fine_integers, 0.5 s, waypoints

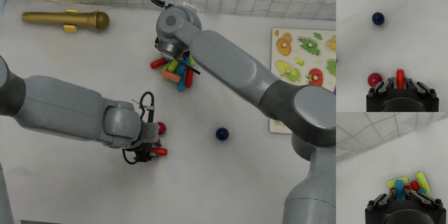R 594 20 32, 19 9 -98, -28 -95 -14, 18. L 327 28 15, 0 -32 -95, -100 0 0, 26. Camera 118 -16 1331, 23 2 -97, 9 -100 0
59409,2023,3171,-29788,4519,-2702,1811,32653,2776,1465,20478,-20506,3380,2628

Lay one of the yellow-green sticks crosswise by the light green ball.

54187,-2526,8556,-29721,-1190,-2361,0,34442,2707,7488,21695,-19257,3701,2679
